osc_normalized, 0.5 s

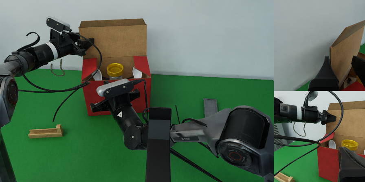R 352 125 226, 88 47 -3, 47 -88 1, 0. L 541 221 268, 77 -61 -16, -62 -79 1, 48. Camera -196 11 752, 71 3 -70, 5 -100 0

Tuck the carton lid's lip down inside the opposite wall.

[0.007, -0.006, 0.001, -0.001, 0.000, -0.009, 1.00, -0.172, 0.006, -0.069, 0.414, -0.282, -0.099, 0.18]
